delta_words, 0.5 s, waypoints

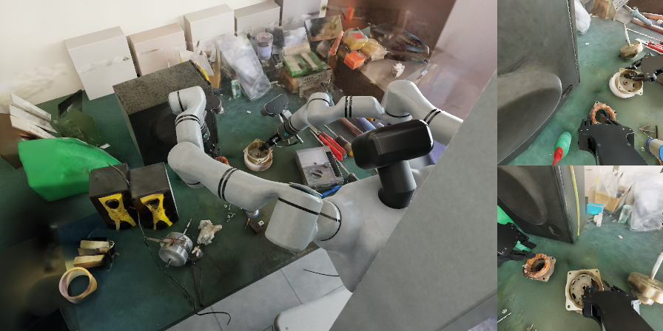R 61 970 862, -42 85 30, 67 7 74, 25. L -127 927 787, 10 96 26, 91 1 -41, 29. Camera 1015, 0 78 62, 100 0 0

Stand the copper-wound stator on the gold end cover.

R up 47 away 2 tipaway 0 open 1 L right 0 tipaway 0 close 1
